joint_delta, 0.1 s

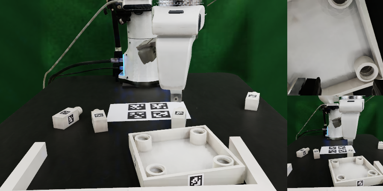R joints -7 16 11 -135 -6 149 -24, 501 48 128, -5 0 -100, -97 22 4, 34. Camera 991 -19 283, -95 1 -31, 2 100 -3

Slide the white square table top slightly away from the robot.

R481455513441498529411499
